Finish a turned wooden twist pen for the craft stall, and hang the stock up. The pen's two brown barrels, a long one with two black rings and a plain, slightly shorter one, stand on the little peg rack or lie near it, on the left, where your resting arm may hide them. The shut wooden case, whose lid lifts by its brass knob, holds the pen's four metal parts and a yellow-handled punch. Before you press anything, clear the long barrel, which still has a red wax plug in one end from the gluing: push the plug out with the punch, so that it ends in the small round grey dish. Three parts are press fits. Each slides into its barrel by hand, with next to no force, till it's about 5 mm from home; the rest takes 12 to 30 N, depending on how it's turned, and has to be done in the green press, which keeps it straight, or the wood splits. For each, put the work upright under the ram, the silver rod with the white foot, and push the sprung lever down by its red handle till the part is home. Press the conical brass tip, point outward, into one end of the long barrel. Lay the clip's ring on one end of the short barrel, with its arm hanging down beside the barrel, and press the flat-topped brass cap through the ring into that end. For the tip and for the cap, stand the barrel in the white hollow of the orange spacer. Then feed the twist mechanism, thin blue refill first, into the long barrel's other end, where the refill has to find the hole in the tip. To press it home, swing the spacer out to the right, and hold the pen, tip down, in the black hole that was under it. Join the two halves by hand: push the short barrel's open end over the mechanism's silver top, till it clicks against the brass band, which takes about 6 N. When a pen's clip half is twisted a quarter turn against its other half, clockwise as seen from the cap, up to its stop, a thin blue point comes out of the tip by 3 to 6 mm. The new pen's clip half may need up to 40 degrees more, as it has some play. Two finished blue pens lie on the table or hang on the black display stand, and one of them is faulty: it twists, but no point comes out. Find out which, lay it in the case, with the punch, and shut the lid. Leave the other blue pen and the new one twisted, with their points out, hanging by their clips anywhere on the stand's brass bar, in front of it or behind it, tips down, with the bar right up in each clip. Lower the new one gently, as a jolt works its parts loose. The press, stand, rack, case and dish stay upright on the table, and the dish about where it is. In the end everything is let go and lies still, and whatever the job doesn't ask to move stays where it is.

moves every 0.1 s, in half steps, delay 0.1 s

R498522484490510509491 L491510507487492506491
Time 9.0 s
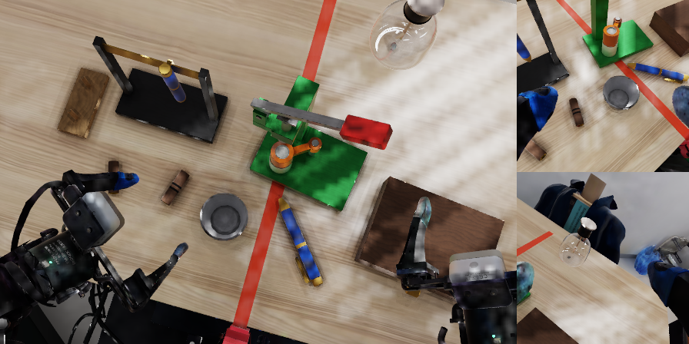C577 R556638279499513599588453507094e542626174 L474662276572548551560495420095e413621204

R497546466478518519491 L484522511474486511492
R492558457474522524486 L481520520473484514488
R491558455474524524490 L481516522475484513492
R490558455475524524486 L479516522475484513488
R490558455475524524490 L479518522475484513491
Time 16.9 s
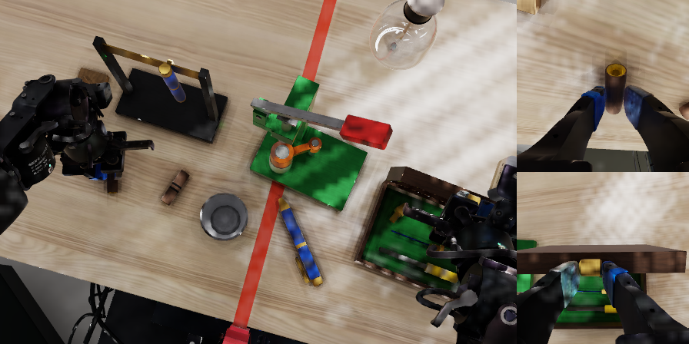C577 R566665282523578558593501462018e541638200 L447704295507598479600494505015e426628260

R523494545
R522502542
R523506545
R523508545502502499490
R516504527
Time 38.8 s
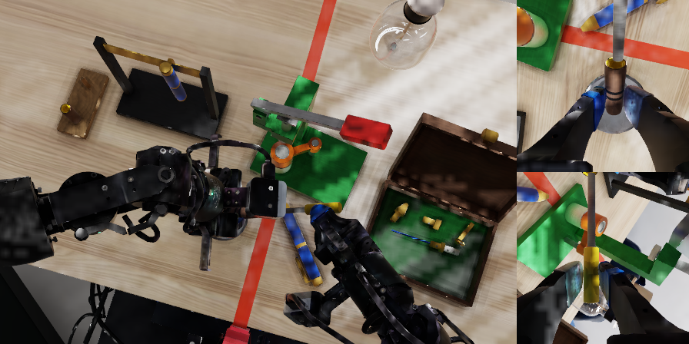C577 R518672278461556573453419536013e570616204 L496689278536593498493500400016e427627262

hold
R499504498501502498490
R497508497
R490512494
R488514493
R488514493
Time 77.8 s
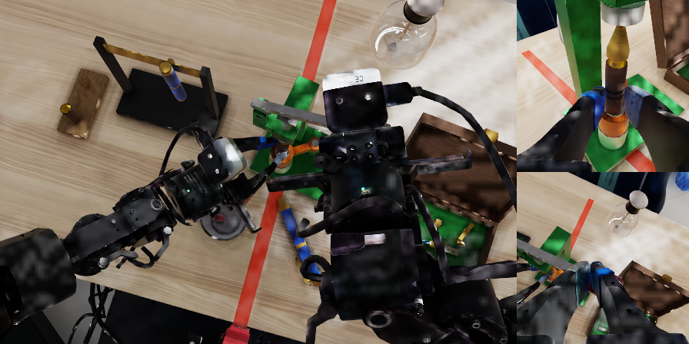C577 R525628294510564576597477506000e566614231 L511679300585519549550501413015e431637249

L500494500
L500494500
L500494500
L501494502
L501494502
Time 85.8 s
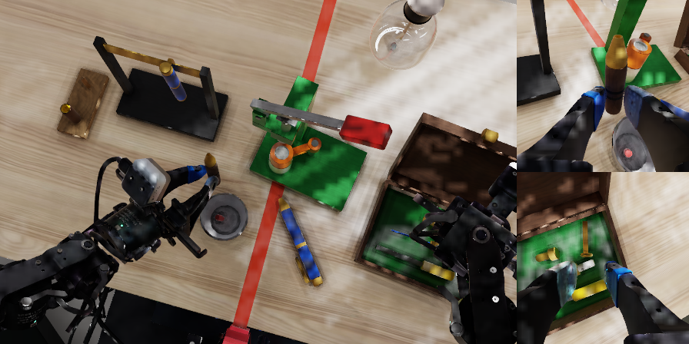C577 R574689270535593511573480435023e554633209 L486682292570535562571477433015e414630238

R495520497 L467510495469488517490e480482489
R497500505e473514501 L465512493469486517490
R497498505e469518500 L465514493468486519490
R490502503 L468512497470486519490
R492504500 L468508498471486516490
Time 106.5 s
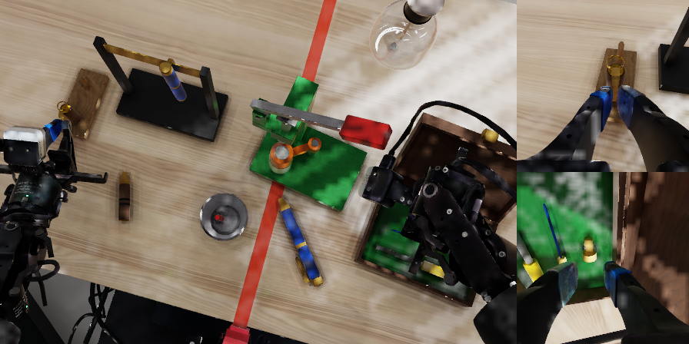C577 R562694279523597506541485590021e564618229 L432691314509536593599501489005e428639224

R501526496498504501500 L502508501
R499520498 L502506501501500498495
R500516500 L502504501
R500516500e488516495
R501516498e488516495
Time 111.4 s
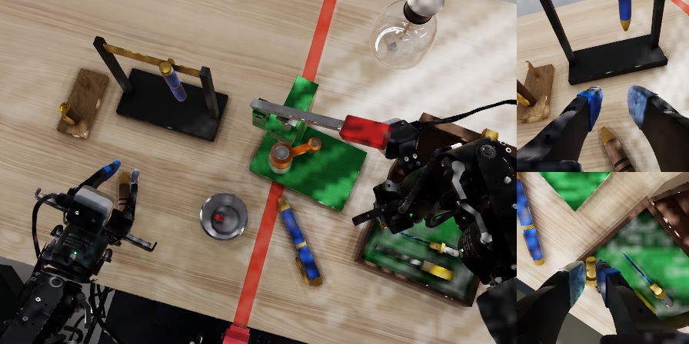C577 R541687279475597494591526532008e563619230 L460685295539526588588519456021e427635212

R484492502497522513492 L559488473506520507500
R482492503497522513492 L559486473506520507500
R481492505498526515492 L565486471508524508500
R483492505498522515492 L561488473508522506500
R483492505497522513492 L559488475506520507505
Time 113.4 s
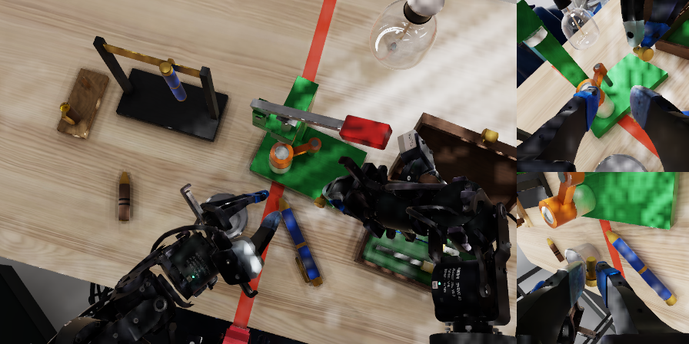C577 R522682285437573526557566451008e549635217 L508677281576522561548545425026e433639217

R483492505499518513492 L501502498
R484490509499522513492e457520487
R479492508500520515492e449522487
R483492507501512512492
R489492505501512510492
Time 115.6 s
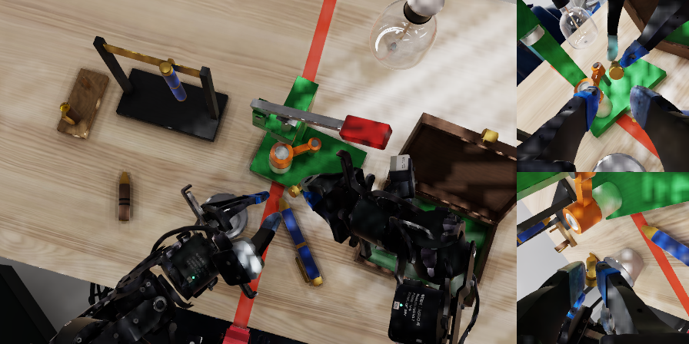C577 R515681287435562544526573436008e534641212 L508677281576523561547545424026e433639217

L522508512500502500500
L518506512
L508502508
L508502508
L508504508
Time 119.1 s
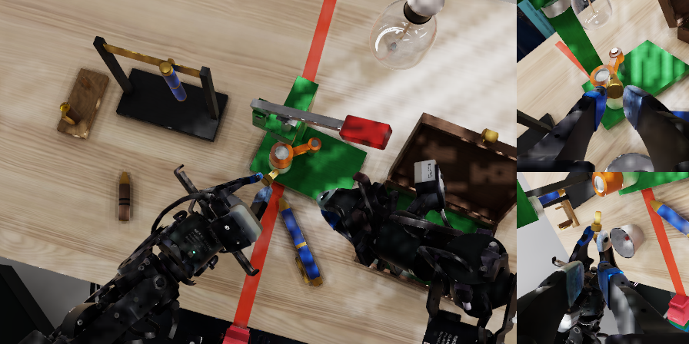C577 R518664278434562543538577449009e540639203 L504679289568531567557536426014e434640219

R497440468515484487493 L445498518485480500490
R497438466517484485494 L443500518482480501490
R497440468517486485500 L443498520484482500490
R496442472517484485500 L439496521484480500490
R497440474517482481500e543476492 L432498523482476501490
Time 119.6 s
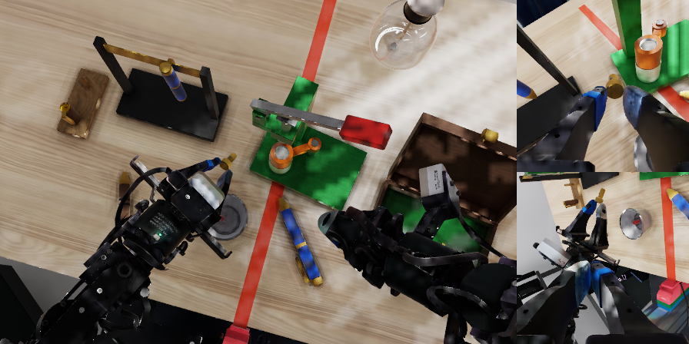C577 R517647270435563542554578468000e546636198 L488679295554543572570524433014e431638216

R500454484514488484500e542476494 L447496519488482501490
R503464495515490479500 L447496519485482500490
R502466501516488477500 L439498521481478499490
R501472502515490481500 L447496519488482501490
R502476508515492479500 L447494519486484502490
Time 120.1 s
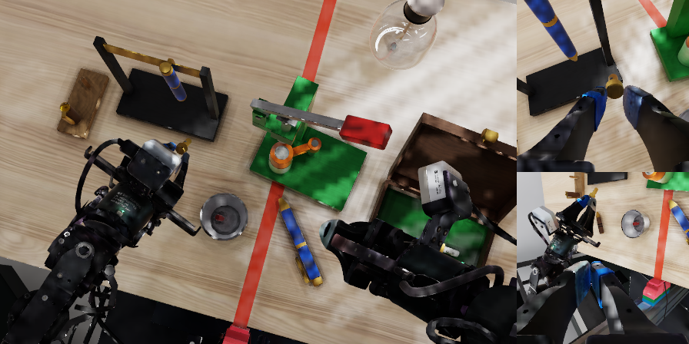C577 R516638268440566544567572483000e553632199 L475679300542553574581516443014e429637215

R504478513516490475500e540474524 L438498522481478499490
R503480512512492478500e539472522 L446494523488482501490
R506484513512492476500 L448492523488482501490
R505482519515492473500 L439492527484478500490
R505484517513494480500 L447490527490482501490
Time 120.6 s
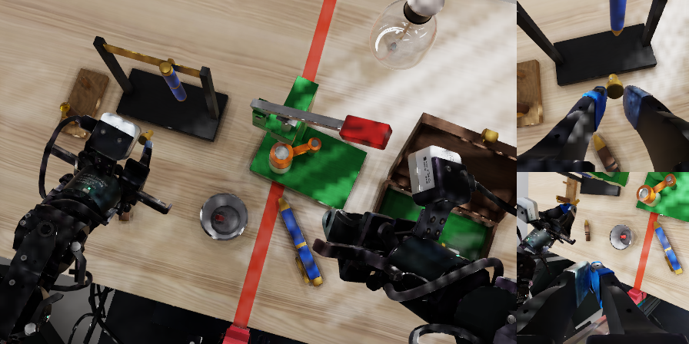C577 R517634271450572548581559496000e560628204 L462680304530565570589508455014e428637217

R503486518513492480500 L447490527490482501490
R506488523515492473500e529468529 L437494526484476500490
R503488520512494478500e529468523 L445492526488480501490
R508488521514494475500 L445492528487480499490
R507488525515494473500 L437496528483478499490
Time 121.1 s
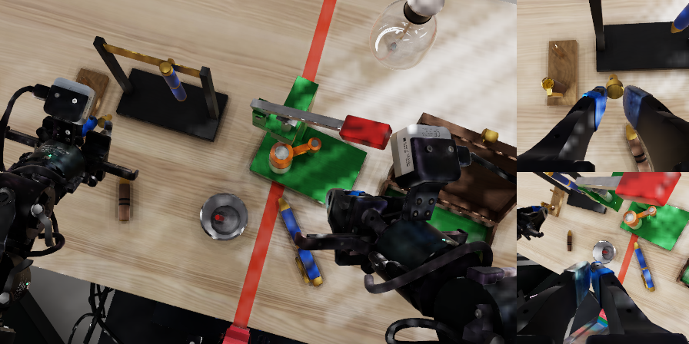C577 R518631276460575554590543507000e566622211 L449678309519574565595503469014e427638222

R503490520513494480500 L444492528488480501490
R504490522512494478500 L444492528488480501490
R506490528515494473500e517468531 L437498528484478500490
R503490520513494480500e517468524 L444494528488480501490
R508490523514494475500 L474510520496490501490
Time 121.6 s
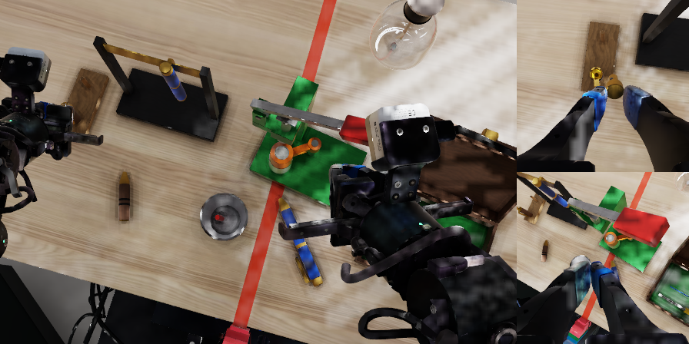C577 R519628282473574561596521517000e568617218 L434679315507583555599500487014e425638231

R511488530516494468500 L494530508
R508486535519492465500 L498528501
R504484536520490467500 L503514497
R505490534518490468500 L504502501
R507492531517492470500 L504500501
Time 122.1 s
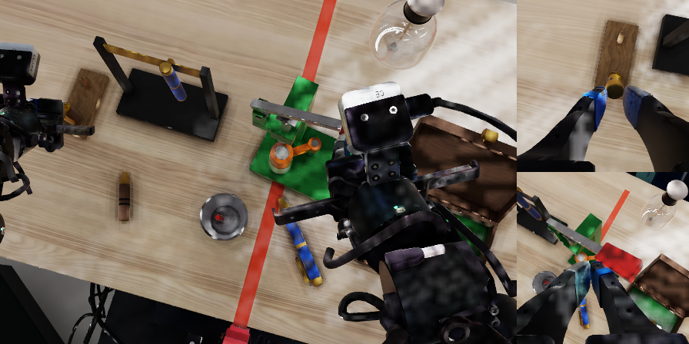C577 R522625289488569571597493523000e569614224 L432682316506584555599500490014e425638233

R504496522511496480500 L504500499
R506504513504498491500 L504500499
R508510508 L504502499
R512514507
R514516504499500498500
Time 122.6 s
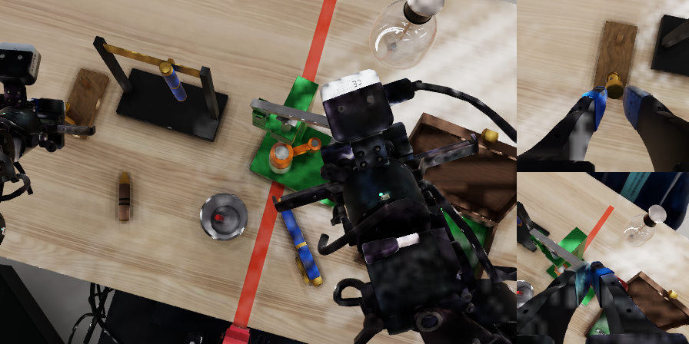C577 R523625293494565576595480525000e569613226 L432682316506583555599500490014e425638233

R514516504
R514516504499502496500
R511512503
R506506500
R504504501
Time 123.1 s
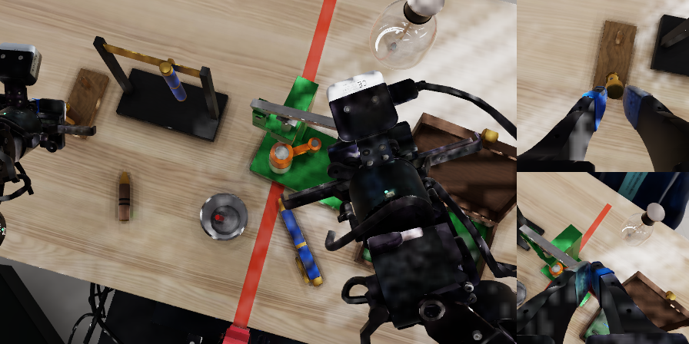C577 R524627294495565576594478525000e569613224 L432682316506583555599500490014e426638233

R504504501
R504504499
R504504499
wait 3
L500506500506500498490
L499510498512498499490
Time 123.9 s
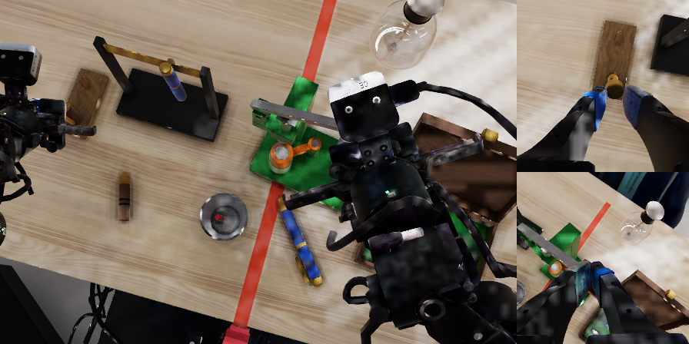C577 R525628294495565576594478525000e569613224 L432682316506583556599500489014e426638233

L498514492508498498490
L497516488496498499490
L493510491490498501490
L495506497482498503490
L497500505478500504490
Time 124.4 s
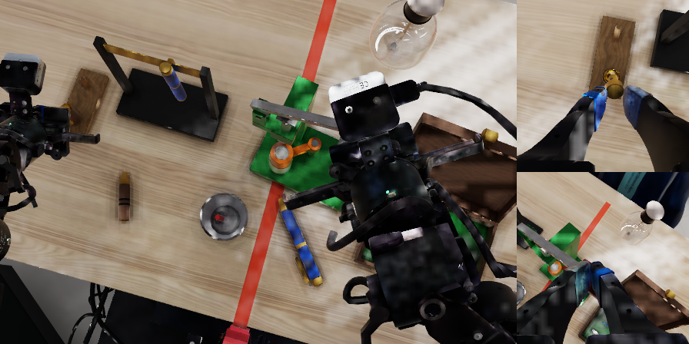C577 R525628294495565576594478525000e569613224 L433685315507583556599499489014e426638232

L496498507476500505490
L496498509476498503490
L496498509476498503490
L496498507476498503490
L498498507478498502490
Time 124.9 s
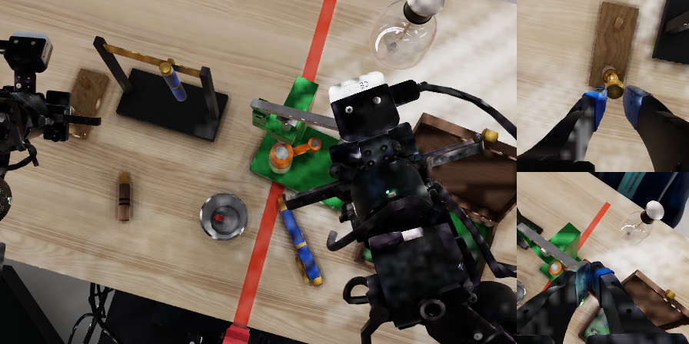C577 R525628294495565576594478525000e569613224 L433685316504593538599500489014e427637242

L498500507476498505490
L498502507476500505490
L498502507476500503490
L500506506480498502490
L500506506484498502490
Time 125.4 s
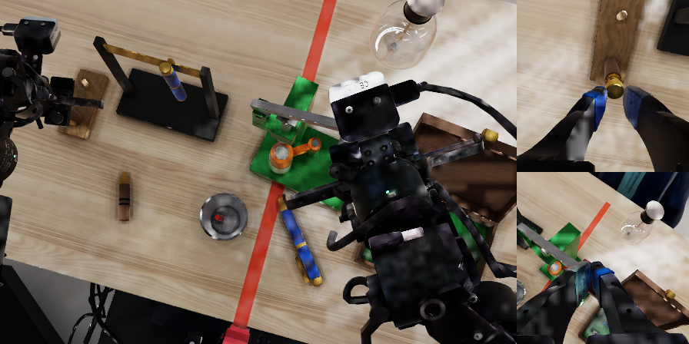C577 R525628294495565576594478525000e569613224 L433687316502599516599500489014e429634252

L499502504492500500490e495486520
Le490490509
L496500501
L494500500
L496500499
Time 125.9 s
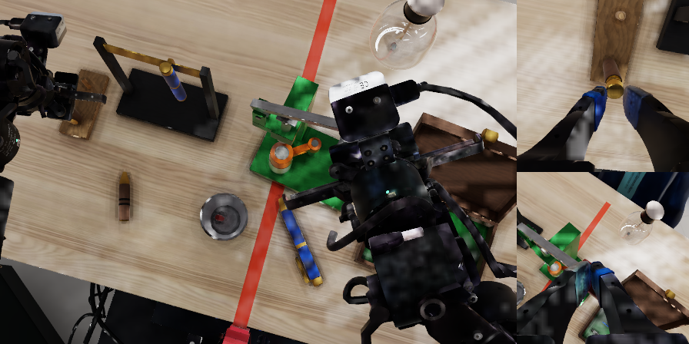C577 R525628294495565576594478525000e569613224 L433687317502599513599500488014e429632256

L496500499
hold
hold
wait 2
L500500500500500500514
L500500500500500500510
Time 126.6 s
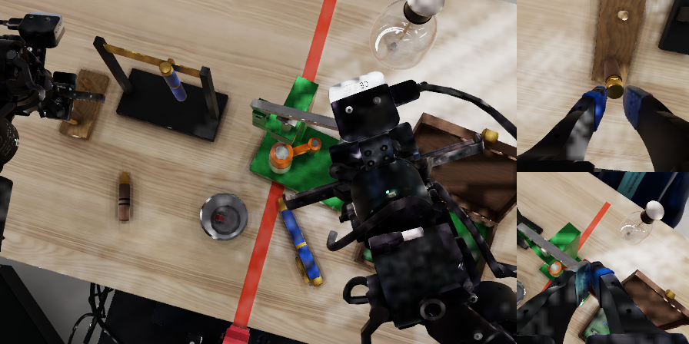C577 R525628294495565576594478525000e569613224 L433687317501599513599500488015e429632256

L500500500500500500508
hold
hold
hold
L499502496516498498514
L500504492532498497514
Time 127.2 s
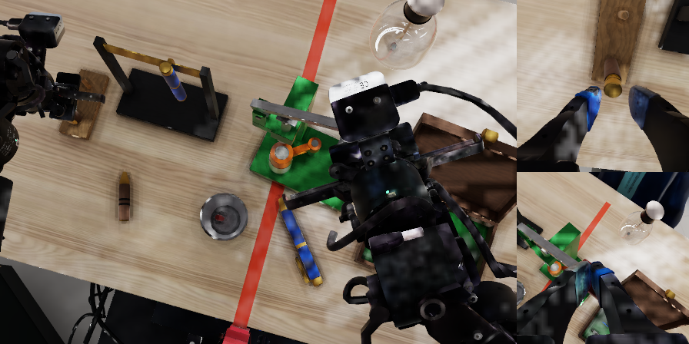C577 R525628294495565576594478525000e569613224 L433687317502599515599500489026e428633254

L495512483537500498508
L495518476534500497500
L497518482534500495500
L500518484534500495500
L502518485534500495500
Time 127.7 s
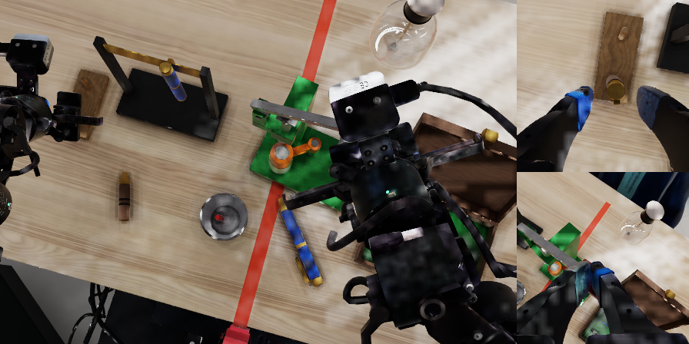C577 R525628294495565576594478525000e569613224 L432688318505586550600500490036e425637238

L503518487534500495500
L503518487534502495500
L503518487534502495500
L500520485534500495500
L500522485534500495500
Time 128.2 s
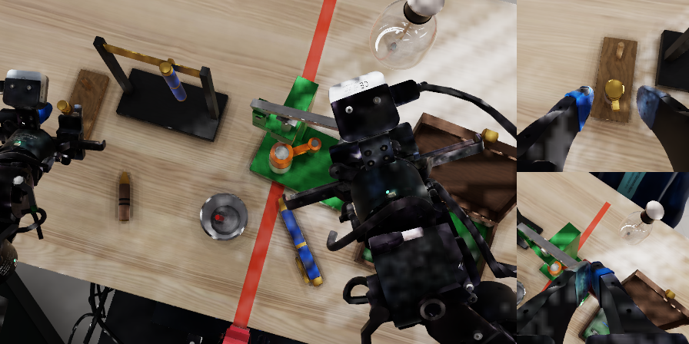C577 R525628294495565576594478525000e569613224 L433689318508563577599500489036e426638228

L501520487534500495500
L501520489533500493500
L504520491533500493500
L504522493534500495500
L507514504522500496500
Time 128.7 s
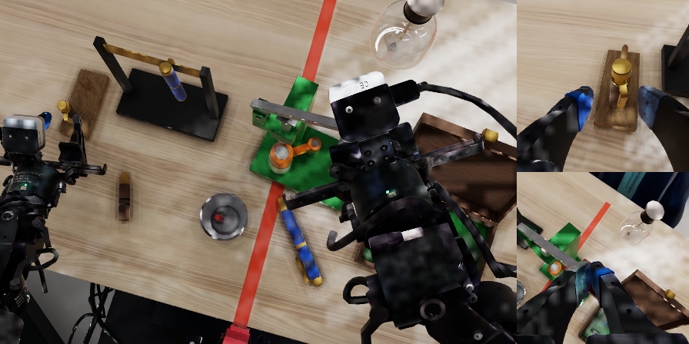C577 R525628294495565576594478525000e569613224 L432692316510534594599501490036e430640226

L507512510507500496500
L509502518505502496500
L507504519506502498500
L505502511
L506500507
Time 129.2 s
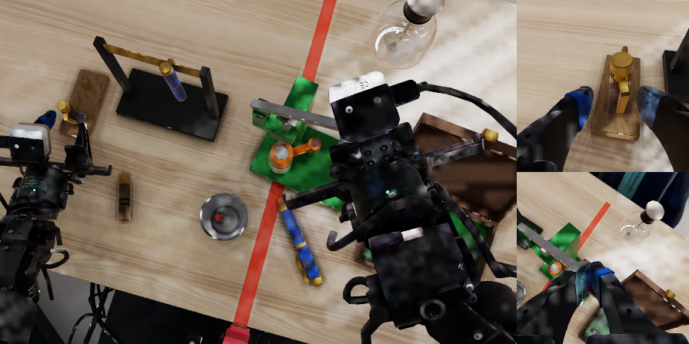C577 R525628294495565576594478525000e569613224 L432694319510529595599500490036e432641231

L505498503
L504500501
L504500501
L504500501
hold
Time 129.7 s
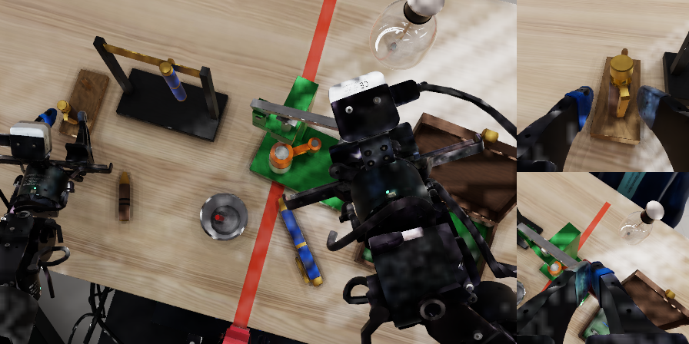C577 R525628294495565576594478525000e569613224 L432694319510529595599500489036e432641232

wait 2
L503502497499498498500
L503504497
L503504497499498498463
L500500500499498498463
L498500501499500498477
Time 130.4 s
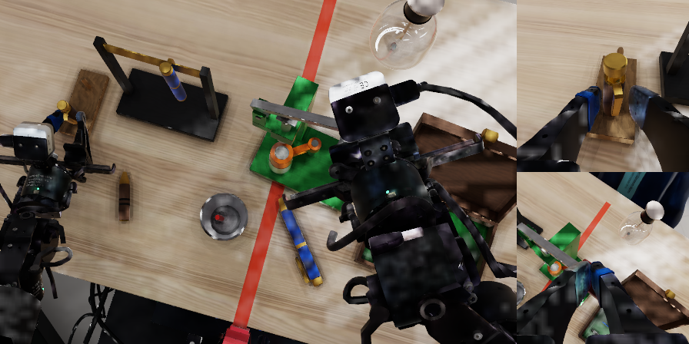C577 R525628294495565576594478525000e569613224 L433694319511529595599499489019e433641232

L498500499500500500485
L498500501500498500485
L498500501498498501485
hold
hold
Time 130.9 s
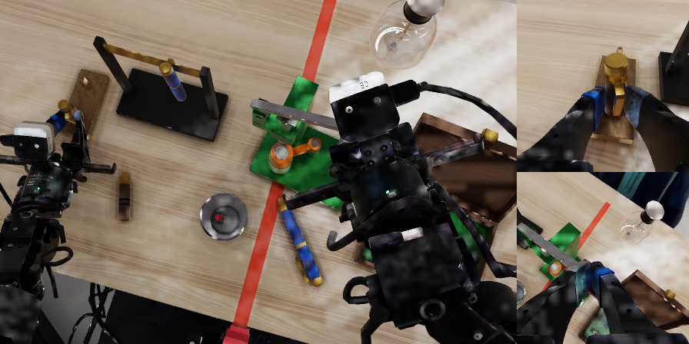C577 R525628294495565576594478525000e569613224 L434694319511529595599498489015e433641232

hold
hold
L499492498
L500486500
L498472501
L498464501
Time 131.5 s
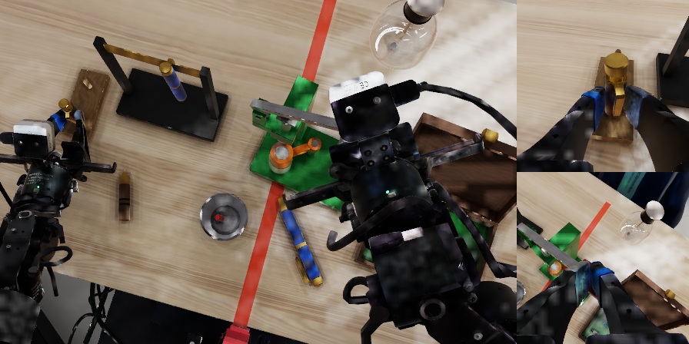C577 R525628294495565576594478525000e569613224 L434693319511531595599498489015e432641230

L496456501
L496456499
L496446499502502501490
L498436499
L526454491503512503490
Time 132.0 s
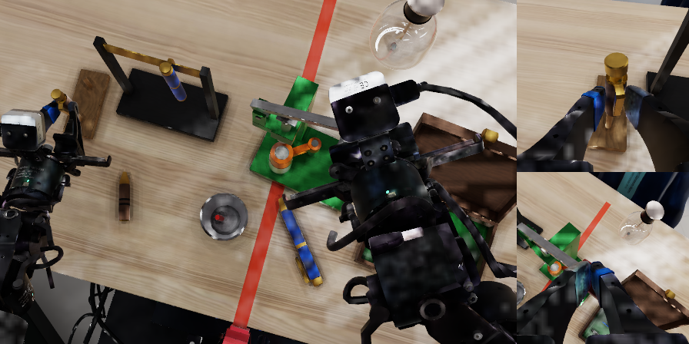C577 R525628294495565576594478525000e569613224 L435683319512531595599497489015e430639223

L555476480503524503490
L560494477501526502490
L564496478500526500490
L568494477501528502490
L568494477501526502490
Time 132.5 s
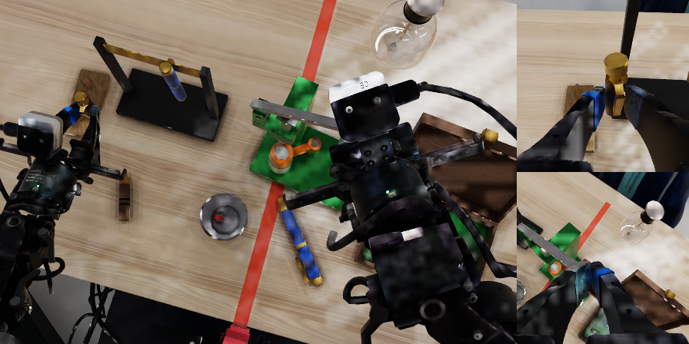C577 R525628294495565576594478525000e569613224 L447678315527529592596498472015e428638219

L566496477500526500490
L570498476500528500490
L567498479501526502490
L567494479501526502490
L571494478500528500490
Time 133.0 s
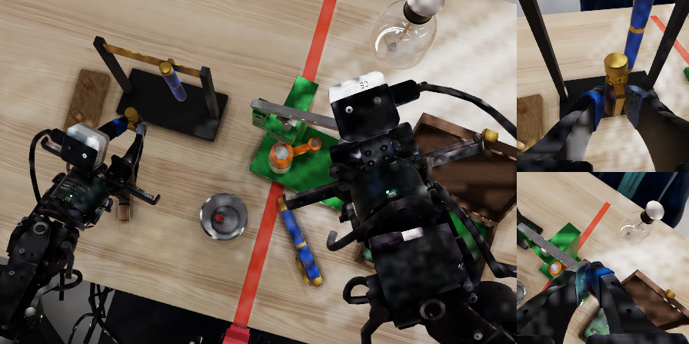C577 R525628294495565576594478525000e569613224 L464677309546530584588499452015e428638219

L567492481502528499490
L566492484502526499490
L569492481502528501490
L567492481502526499490
L569492481502526499490
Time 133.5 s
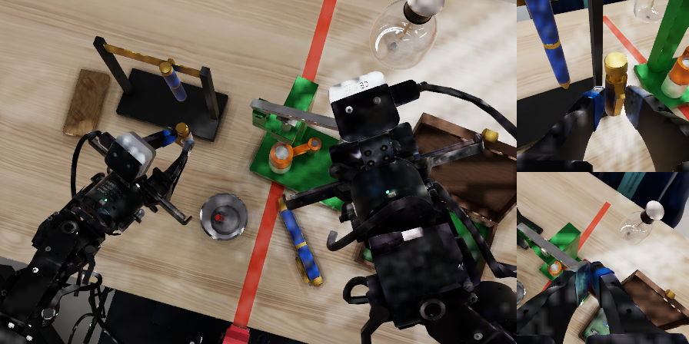C577 R525628294495565576594478525000e569613224 L482677303566530569573498432015e428639222

L572492482502528499490
L569492481500526500490
L568494485502524499490
L567496485502524499490
L561494489501520498490
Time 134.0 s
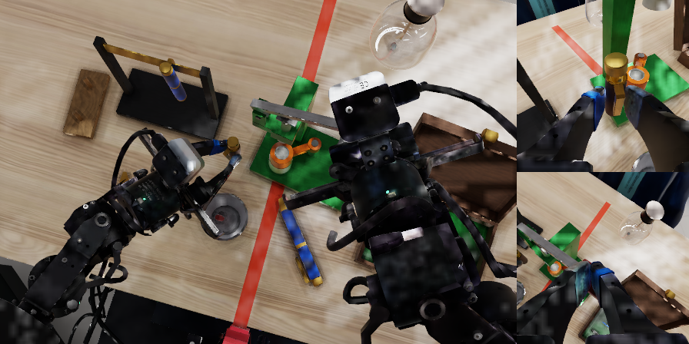C577 R525628294495565576594478525000e569613224 L497676298578530555558499419015e431640226

L540492495502514499490
L532498503500508500490
L530502510
L530500510
L521498509
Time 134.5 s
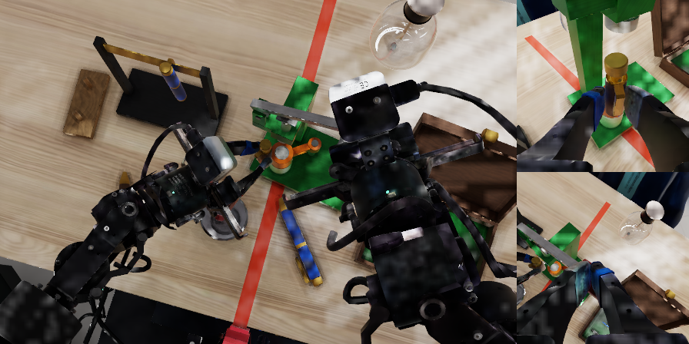C577 R525628294495565576594478525000e569613224 L506676297582530548551499414015e435641230

L515500508e503500518
L513502509e502500520
L513502509
L510502514
L512502513
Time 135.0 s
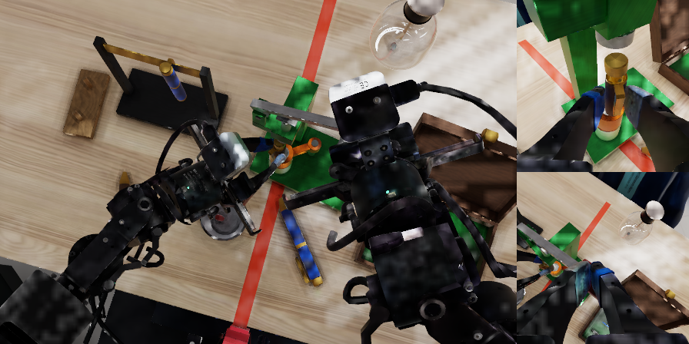C577 R525628294495565576594478525000e569613224 L510677299583530547550499413015e437642233

L513498509
L507496504
L503498503
hold
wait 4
L498506501502502501490
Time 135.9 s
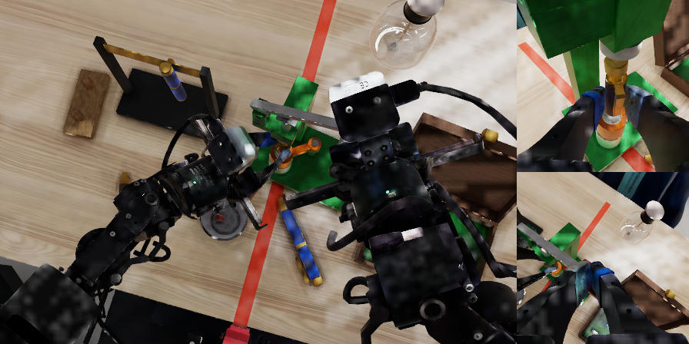C577 R525628294495565576594478525000e569613224 L512676300583530548550498414015e438642235

L496512501
L496510499502500501490
L496504501
hold
hold
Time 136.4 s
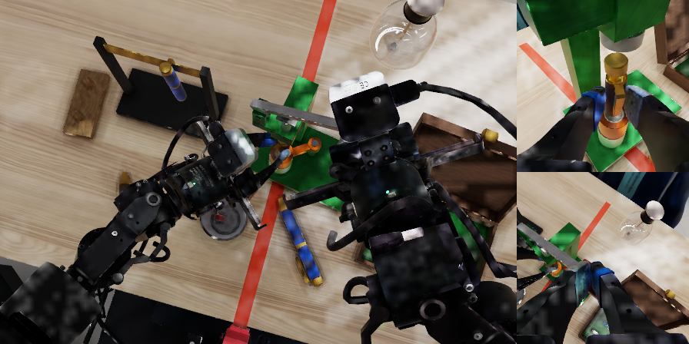C577 R525628294495565576594478525000e569613224 L512678300583529548550500413015e438642235

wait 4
L498504499
L496506499
L498504499
hold
hold
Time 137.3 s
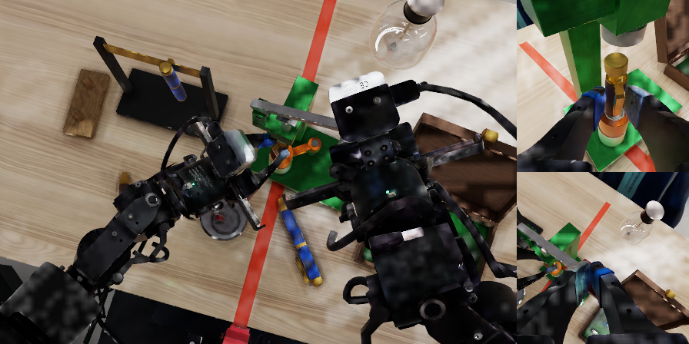C577 R525628294495565576594478525000e569613224 L511678300583529548550500413015e438642235

hold
L499504498
L497504497
L499506498
L500506500
L500506500
hold
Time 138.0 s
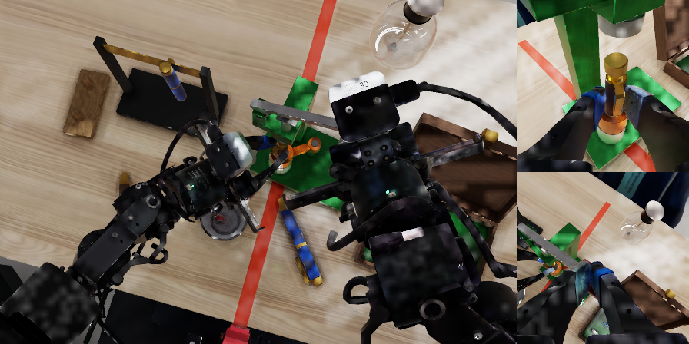C577 R525628294495565576594478525000e570613224 L511679300583529548550500413015e438642235

hold
hold
R509518495499502504500
R521538492500506508500
R529552486496512514500
R531558483495518518500
